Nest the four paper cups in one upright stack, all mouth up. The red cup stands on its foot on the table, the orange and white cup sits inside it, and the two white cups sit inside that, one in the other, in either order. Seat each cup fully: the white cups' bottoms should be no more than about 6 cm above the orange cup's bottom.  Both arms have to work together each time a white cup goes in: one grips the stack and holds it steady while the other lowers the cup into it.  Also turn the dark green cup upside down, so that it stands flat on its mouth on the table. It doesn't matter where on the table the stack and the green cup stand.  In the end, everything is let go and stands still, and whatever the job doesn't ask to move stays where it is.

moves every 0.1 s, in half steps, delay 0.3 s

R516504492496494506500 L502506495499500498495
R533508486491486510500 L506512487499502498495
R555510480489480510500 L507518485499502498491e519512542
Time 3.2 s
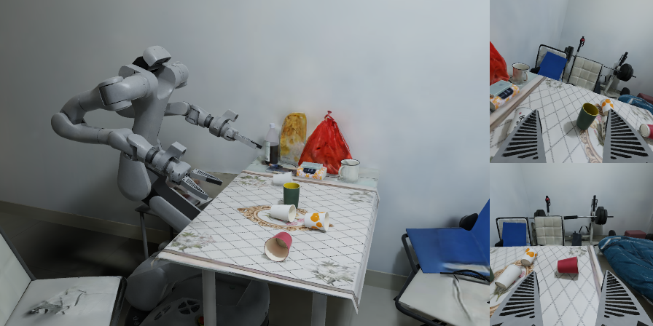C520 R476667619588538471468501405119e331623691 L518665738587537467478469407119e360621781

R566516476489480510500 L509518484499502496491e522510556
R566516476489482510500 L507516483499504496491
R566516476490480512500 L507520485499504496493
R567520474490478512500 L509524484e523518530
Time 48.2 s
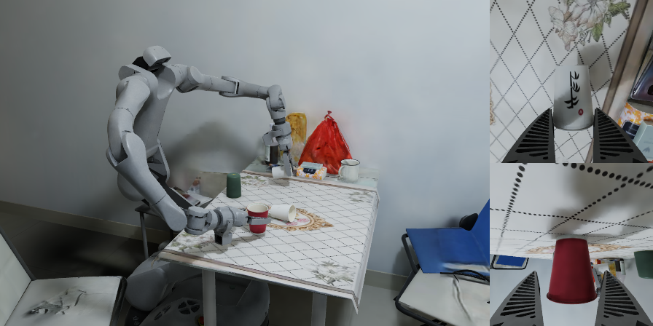C520 R514704645561531573423500564116e399625590 L557703758523597493520502598075e482598816

R502514506495498504500
R502510506
R502512506496500501500
R499512504
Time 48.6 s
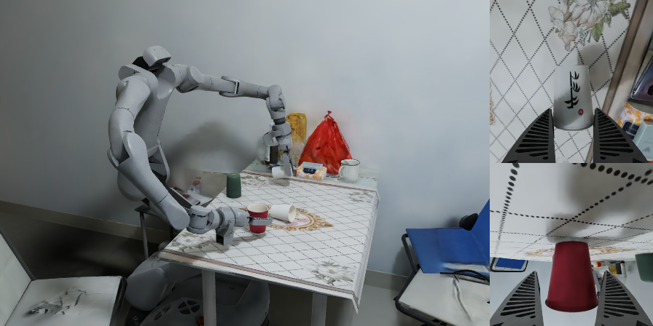C520 R516706646560533573423500564116e400625590 L557703758523597493520502598075e482598816

R495508504497498503495
R496506501499498503495
R497504499498498501494
R496502499498498501494
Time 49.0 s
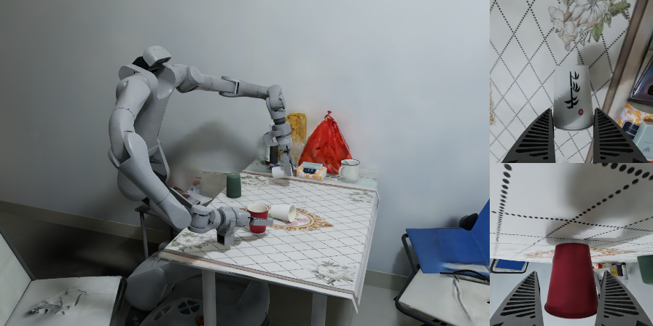C520 R516707647561534572424500564116e400625590 L557703758523597493520502598075e482598816

R496502501498498501494
R496502501498498501494
R496504501498498501494
R496504499498498501494
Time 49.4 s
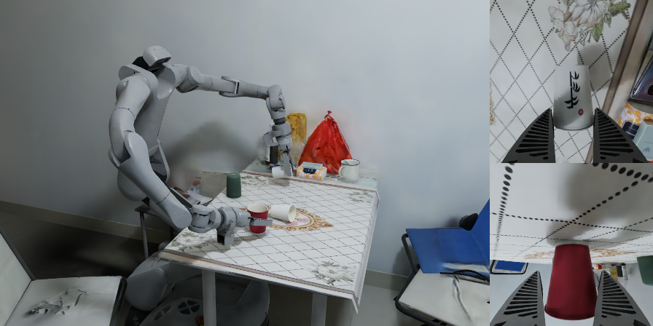C520 R516708647560535572423500564106e400625590 L557703758523597493520502598075e482598816

R496504499498498501494
R496504499498498501494
R496504501498498501494
R496504501498498501494
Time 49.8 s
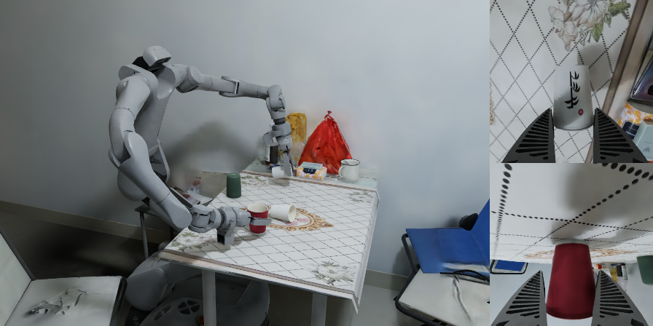C520 R516708647560534572423500564097e400625590 L557703758523597493520502598075e482598816

R497502499500500500494
R497502499500500500494
R496502501500500500495
R496502501500498500494
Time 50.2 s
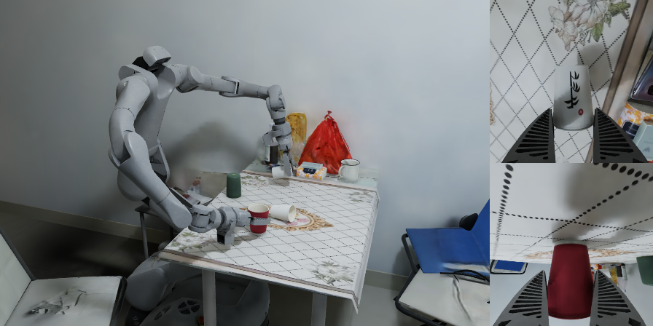C520 R516708647560535572423500564089e401625590 L557703758523597493520502598075e482598816

R496504501500498500507
R497504503
R497502503
R496502501
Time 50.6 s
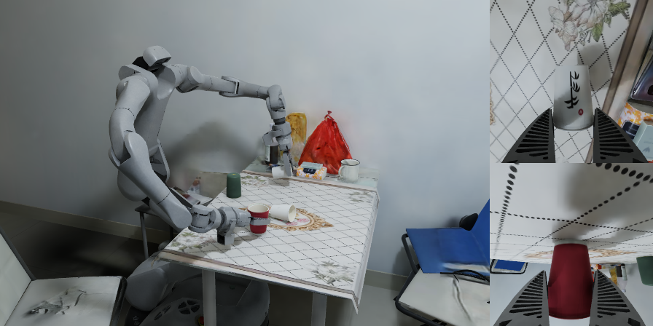C520 R516708647560535572423501564087e401625590 L557703758523597493520502598075e482598816

R496504501
R497504499
R497504499
R497504499
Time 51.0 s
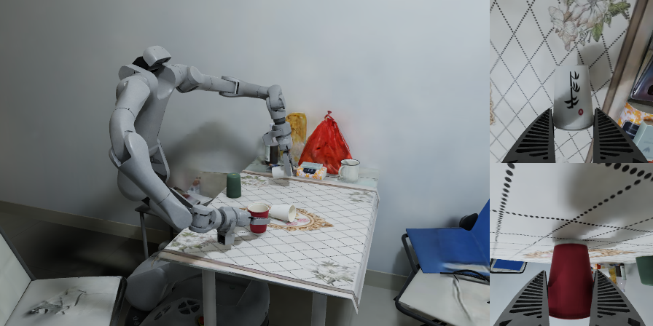C520 R516708647560534572423501563087e401625590 L557703758523597493520502598075e481598816

R498504501
R496504501
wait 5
L491492476497502491500
L484484450496504482500
L475486441496506478500
L473486437496506478500
L471486438496506478500e477516513
L482490462499504485500e484526508
L469506460499506490500
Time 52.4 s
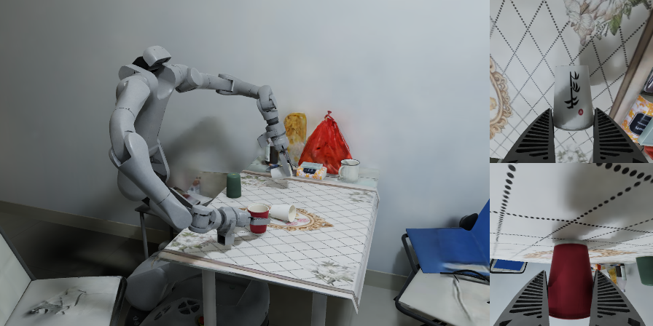C520 R516708647560534572423501563087e401625590 L555699747535593489523503597075e478596819

L478490444496508482500
L475482430493508479500
L481488454495504487500e489542500
L483488453495506487500e487550498
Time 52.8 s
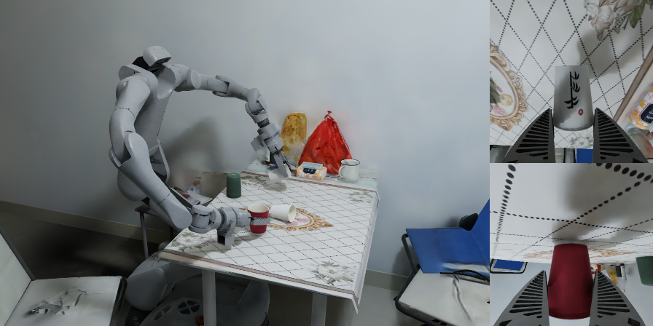C520 R516708647560534572423501563087e401625590 L552696738546588486527501596075e474599821

L476490439495510485500
L470482428491510482500
L481486452493506487500
L481488452493506487500
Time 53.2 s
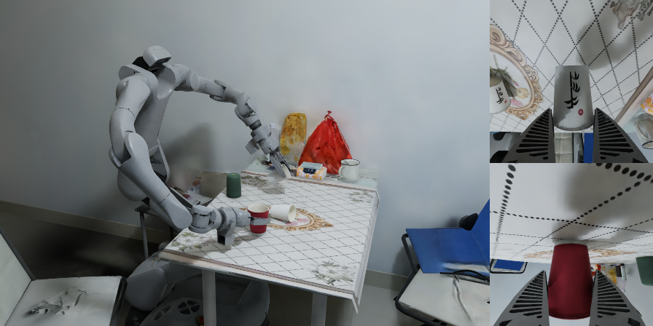C520 R516708647560534572423501563087e401625590 L549693727555581481532500595075e472605821

L483480440493508481500e490550489
L474476427491510480500
L480486450492508490500
L481484452492508488500
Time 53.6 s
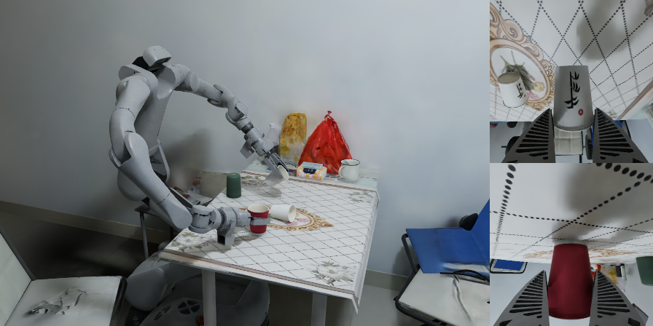C520 R516708647560534572423501563087e401625590 L545689716563573474537500593075e471612819

L484476442491510482500
L473478429489512481500
L483484453492506488500
L481486452492506490500
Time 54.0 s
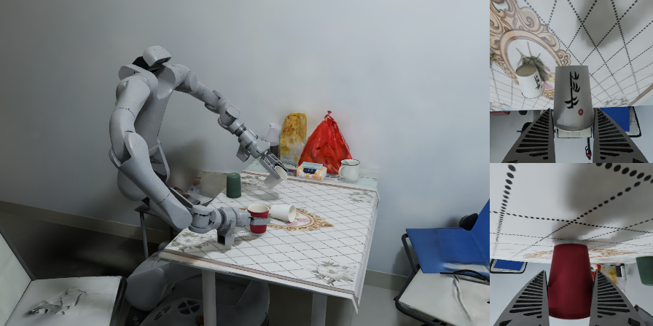C520 R516708647560534572423501563087e401625590 L542685705569564467543500590075e469620817

L481476441490510483500
L476470428486512479500e474548482
L483484457492508488500e479536488
L481490458492508490500
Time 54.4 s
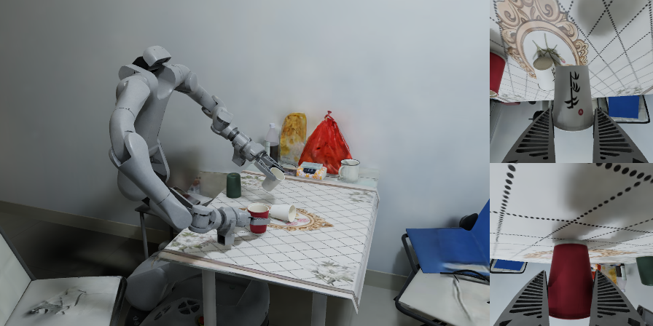C520 R516708647560534572423501563087e401625590 L538682694574554459549500587075e467628814

L481484447490510484500
L475480435488510483500
L486486460492506490500
L487484458492506488500
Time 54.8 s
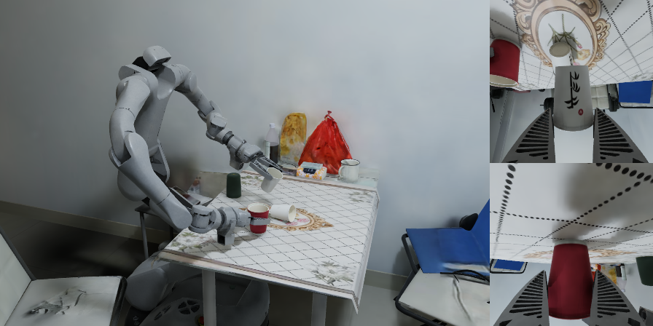C520 R516708647560534572423501563087e401625590 L534677683576542450555500583075e464635811

L482478445488510483500
L476478432485512482500
L490484459492506488500
L487484458492506488500
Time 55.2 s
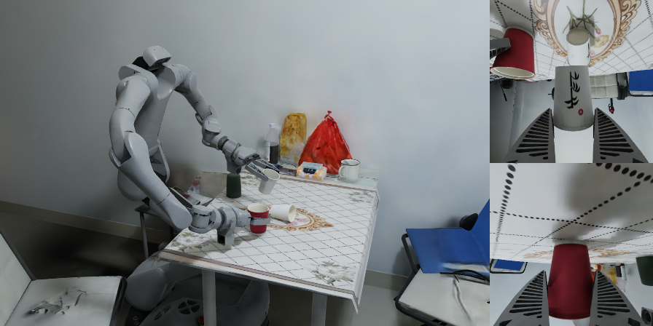C520 R516708647560534572423501563087e401625590 L529674673576531443560499580075e462640808

L480478443488510485500
L475480435486512484500
L487484458490506489500
L485490457490506489500
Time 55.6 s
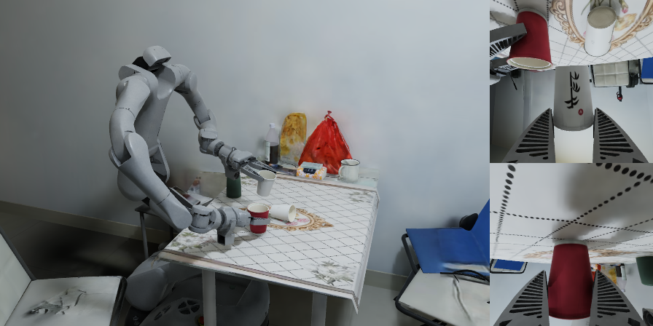C520 R516708647560534572423501563087e401625590 L525670662574519436565499576075e460645803

L475490441488510485500
L477492442488508485500
L485506457490506489500
L485524465491504493500e514514461
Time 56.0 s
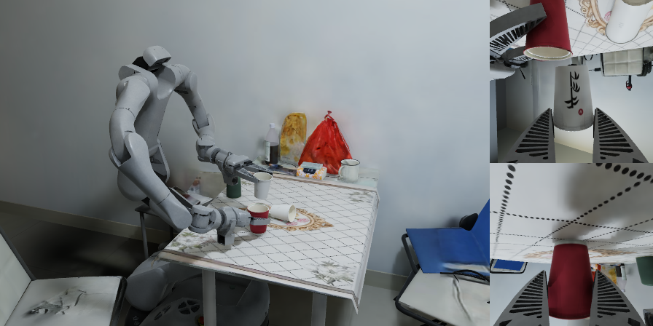C520 R516708647560534572423501563087e401625590 L520668652571507430570498571075e459650797

L493548479496502495500e515508465
L506556494
L506540500
L501536497
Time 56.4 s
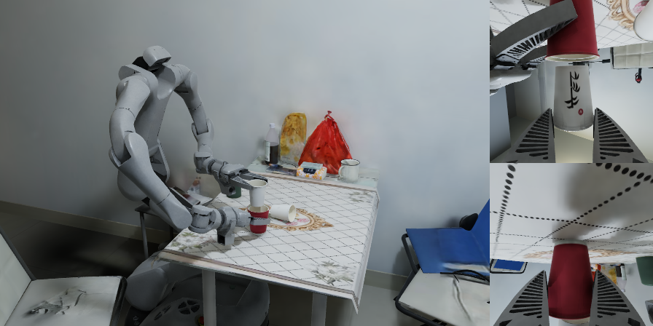C520 R516708647560534572423501564087e401625590 L516672644568498427573498568075e459654789

L499538498e516500479
L499542498e520500478
L511528500
L508522499
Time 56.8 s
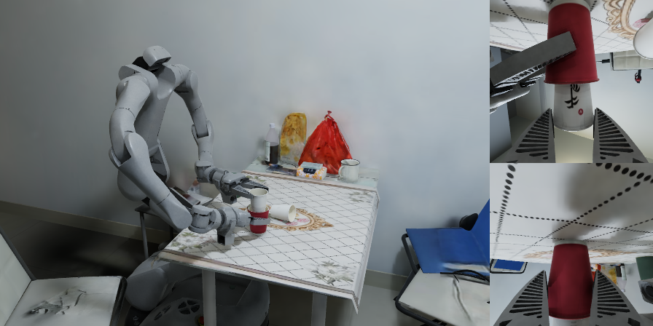C520 R516708647560534572423501564087e401625590 L516681643568497427573498568075e460655785

L502520499
L499518498e518496485
L499514498e522494486
L508508497
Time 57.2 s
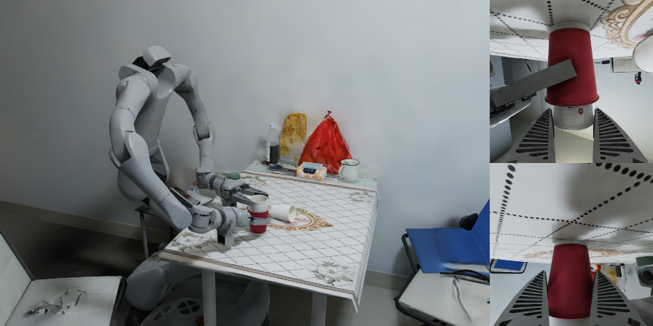C520 R516708647560534572423501564087e401625590 L517687644569497427573497569075e462655782

L504510501
L503512501
L502512499e515496488
L499508498501500502528e519494489
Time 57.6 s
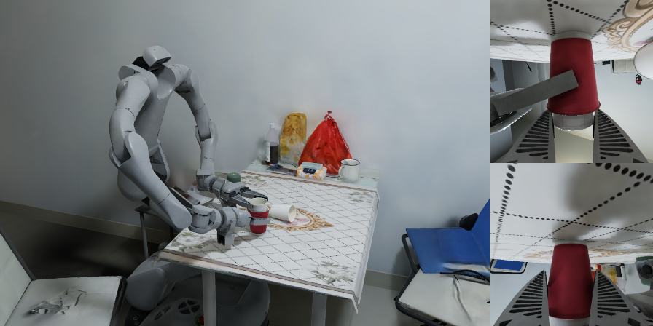C520 R516708647560534572423501564087e401625590 L516690643568497427573497568074e464655780

L504502499500500500528
L507500502500500500517
L505502502
hold
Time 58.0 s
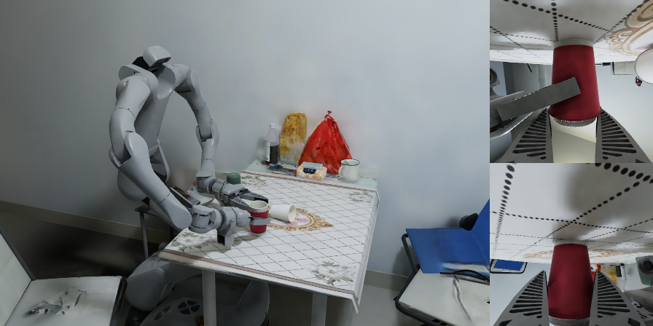C520 R516708647560534572423501563087e401625590 L516692643568497427573498568092e466655778

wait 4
L503488501505500507500
L505478502508500516500
L517472511515500524500
L528472518518498527500
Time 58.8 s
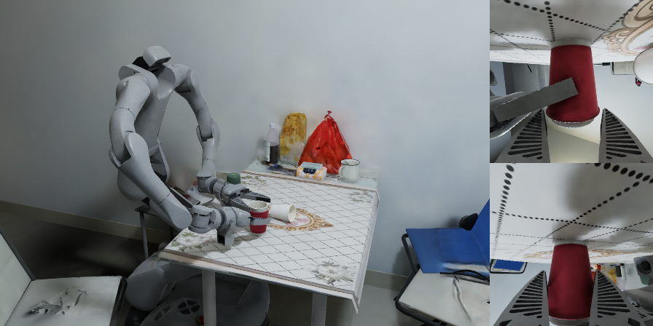C520 R516708647560534572423501563087e401625590 L517692643568498427573498568101e467654779

L537474525521500529500
L542480528521500529500
L549482531523500528500
L550486533523500528500
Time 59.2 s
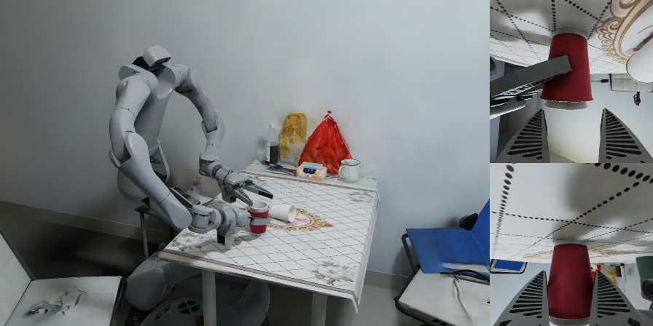C520 R516708647560534572423501563087e401625590 L520688645567519428572506569101e473647787

L553490536524500525500
L553494536524500525500
L553496536524500525500
L553498536526500525500
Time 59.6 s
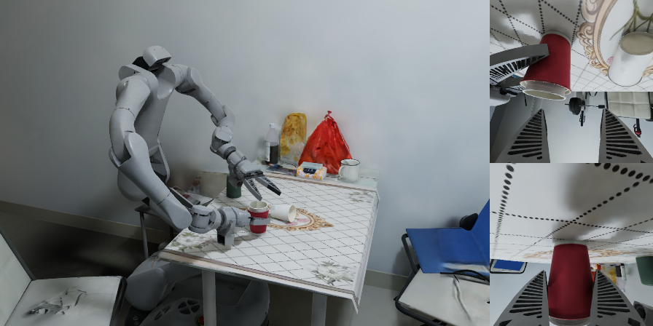C520 R516708647560534572423501563087e401625590 L529687652560545433570512571101e483634793

L553504536528498524500
L552502532525498523500
L545504526525498523500
L543506525523498524500
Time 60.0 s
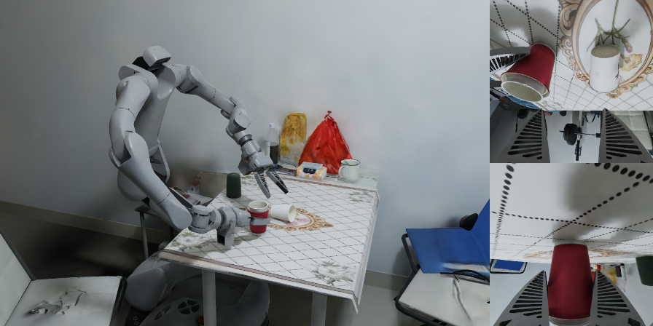C520 R516708647560534572423501563087e401625590 L536689659547568443567514573101e493622792

L529500511515500514500
L525502510515500512500
L514512510516500515500
L520506510515498514500
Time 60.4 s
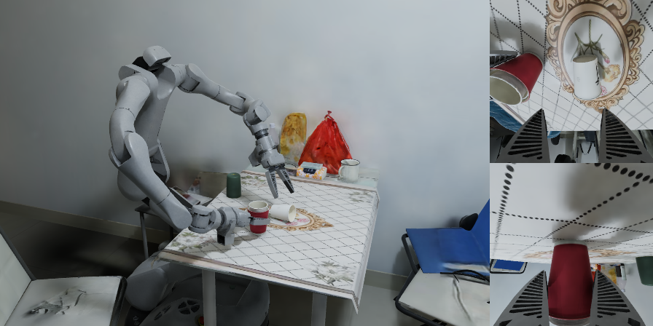C520 R516708647560534572423501563087e401625590 L543691665535583456563514576101e501614784

L515502505509498507500
L511502502509500507500e518464472
L506508504510500509500e518458468
L517496500506498506500
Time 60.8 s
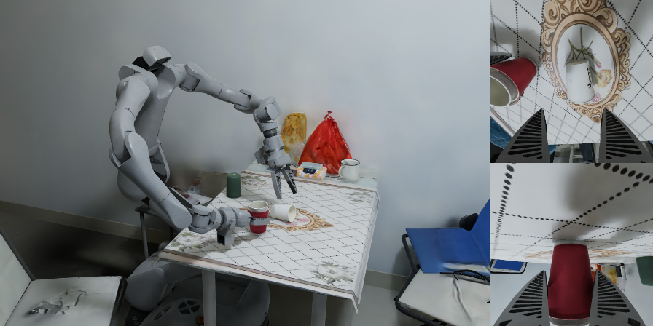C520 R516708647560534572423501563087e401625590 L546694667526590465561512578101e506608776

L513500502506498506500
L508506504509500507500
L507506502510500509500e513462459
L506502500506500504500e510468473
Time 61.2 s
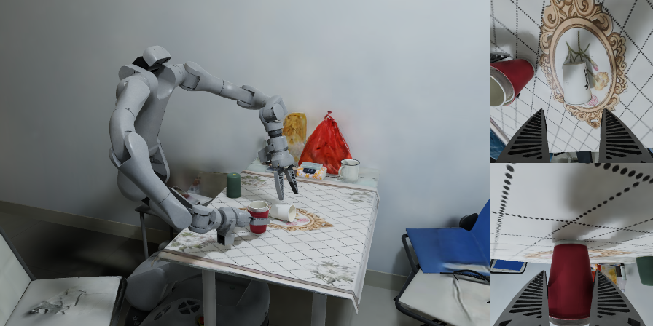C520 R516708647560534572423501563087e401625590 L547695668521593471560511579101e508602771

L511490496
L504496499
hold
hold
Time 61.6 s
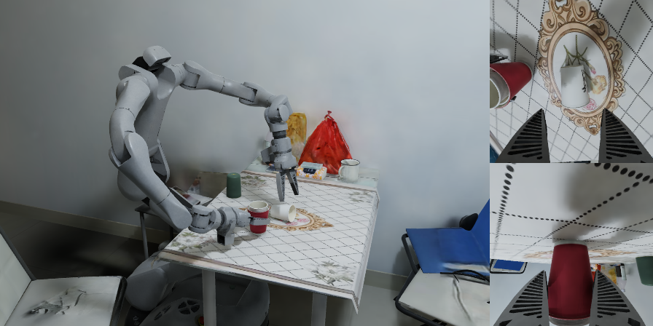C520 R516708647560534572423501563087e401625590 L548697669517595475559510580101e510598765

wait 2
L504514499506498504500
L504528499512496509500
L504548492517494513500
L506562487520492514500e490476372
L501540485512496510500e489476404
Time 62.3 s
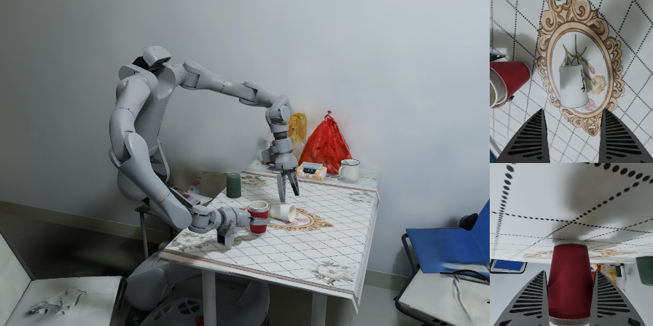C520 R516708647560534572423501563087e401625590 L548699669515596478558509581101e510597761

L506532481506498504500
L504556488505500502500
L500548494
L494518496503500503495
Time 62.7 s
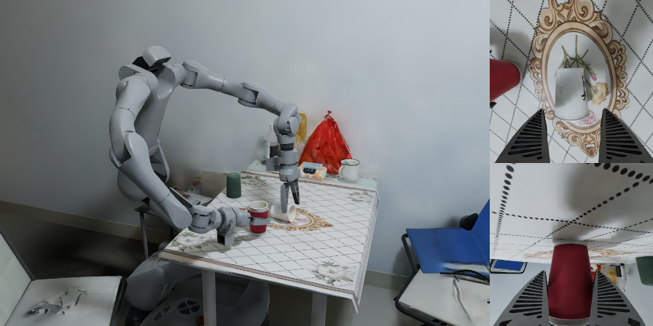C520 R516708647560534572423501563087e401625590 L550709668508599489554505584101e509594743

L496504499501500502495
L500500500500500500494
L500500500500500500494
L500502500500500500494
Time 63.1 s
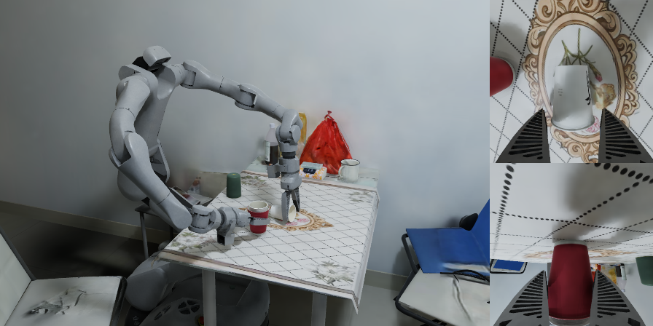C520 R516708647560534572423501563087e401625590 L550716667507599491553504584097e506595734

L500502500500500500494
L500502500500500500494
L500502500500500500494
L501502502502500499494
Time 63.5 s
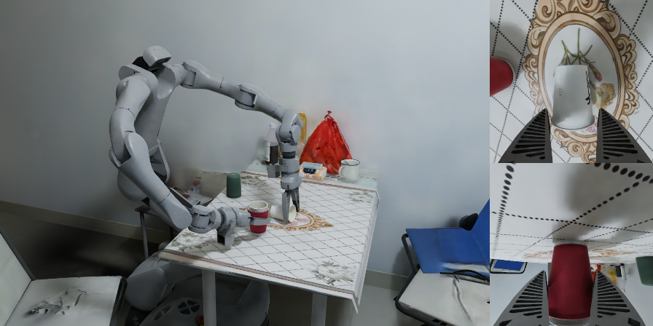C520 R516708647560534572423501563087e401625590 L550716667507599491553504584087e506595734

L501502502502500499494
L501500502500500500494
L501500502500500500494
L501500502500500500494
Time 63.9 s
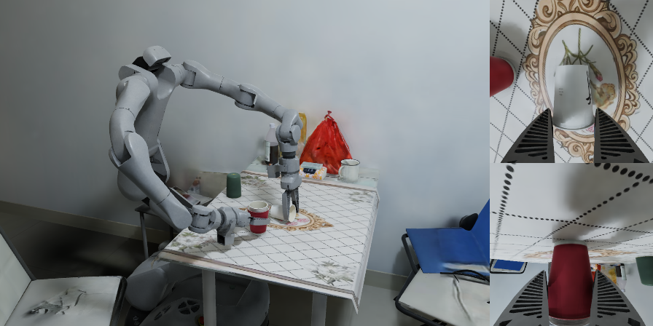C520 R516708647560534572423501563087e401625590 L550716667507599491553504584078e506595734

L498500501500500500495
L498500501500500500495
L497484499499500496507
L499468498496500495500
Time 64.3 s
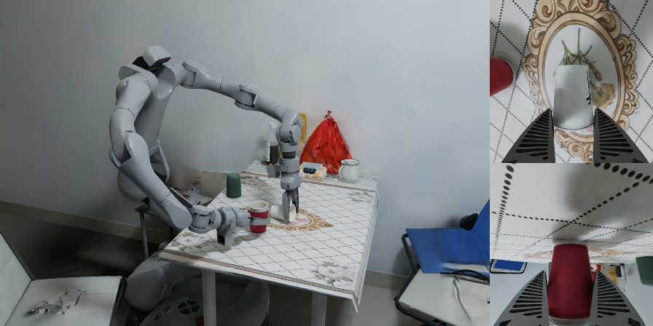C520 R516708647560534572423501563087e401625590 L550716667507599491553504584075e506595735

L500452500493502492500
L501442502492500490500
L499446503493500492500
L501452504495500491500e510474545
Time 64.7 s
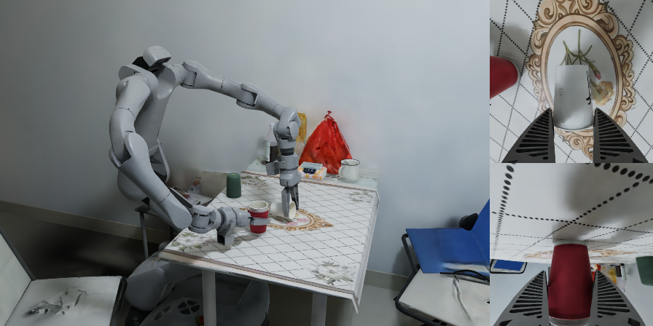C520 R516708647560534572423501563087e401625590 L550711666510599489554504584075e508595741

L501474504e506478523
L508484499
L504496499
hold
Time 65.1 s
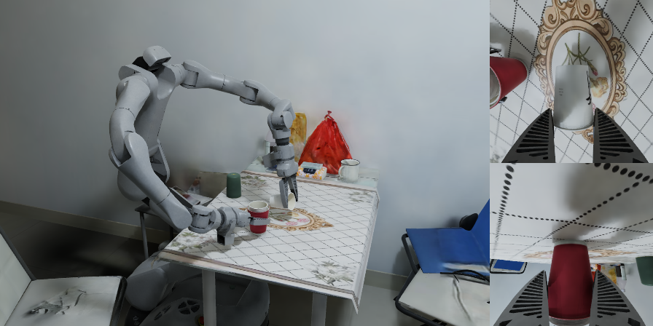C520 R516708647560534572423501563087e401625590 L549702667515598485555504583075e511593751

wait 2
L499488498494502494500
L499476496489502487500
L498466494484504478500
L500460494479504471500
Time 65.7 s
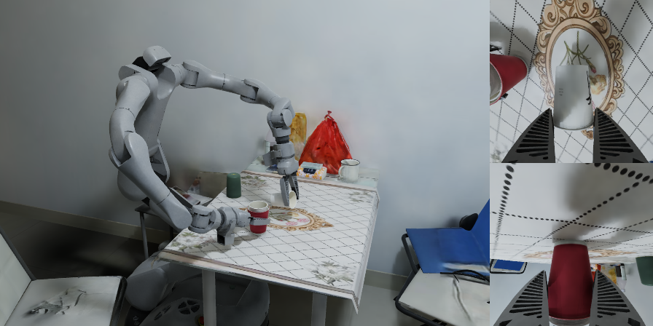C520 R516708647560534572423501563087e401625590 L550700666517597484555504583075e511592754

L495456491478504469500e492506584
L490456489477504472500e488504572
L492448484477504470500
L488452483477504470500
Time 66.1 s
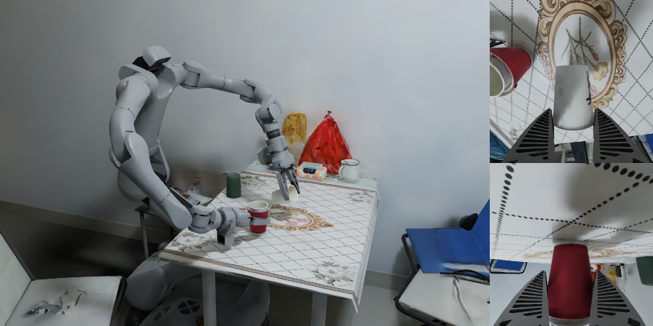C520 R516708647560534572423501563087e401625590 L550692664532590472558505581075e510594768

L478458480477502470500
L474460480477502470500
L465468479477502472500
L461470480477502472500
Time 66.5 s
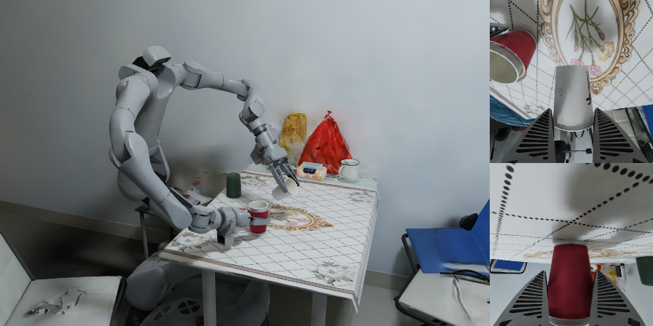C520 R516708647560534572423501563087e401625590 L549681660550575457562504578075e507598780

L456472478477502472500
L451476477478502474500
L444480475478502474500
L439482473477502472500
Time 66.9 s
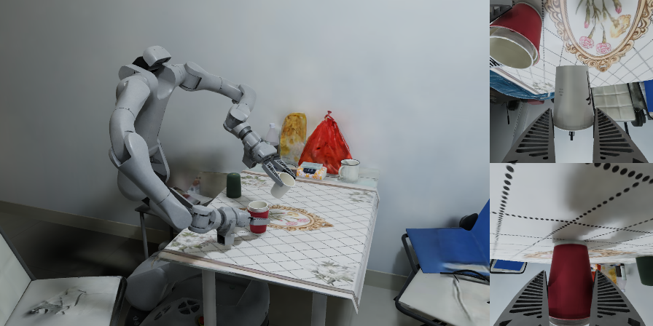C520 R516708647560534572423501563087e401625590 L544672655564553445564503577075e504607784

L432486471477502472500
L436492474479500476500e448596480
L456502484487500488500e455572493
L458518490491500493500
